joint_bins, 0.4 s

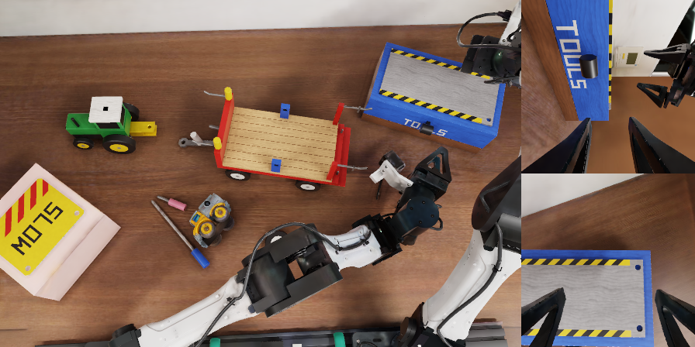R joints -20 123 117 -51 0 0, 509 -445 183, 49 -19 -85, -36 -93 0, 85. L joints -68 159 111 48 -35 -90, 356 -346 95, 85 -53 0, 1 0 100, 36. Camera 23 28 898, 36 -2 -93, -4 -100 0

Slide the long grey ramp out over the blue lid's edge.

128 164 161 132 128 128 218 128 129 129 128 128 128 93
